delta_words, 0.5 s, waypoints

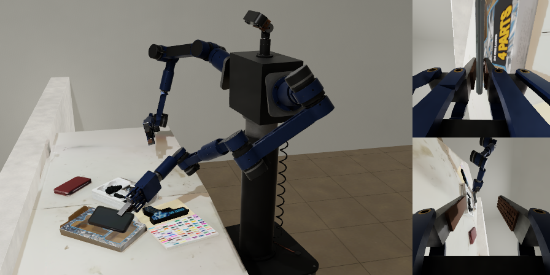R -273 717 1973, 10 -3 -99, -21 -98 1, 53. L -294 790 1378, -57 41 -71, 18 91 38, 10. Base. Head -8 55. Camera 853, 0 34 94, 100 0 0

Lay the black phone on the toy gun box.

R tipaway 0 close 1 L right 0 tipaway 0 open 15 B500500500
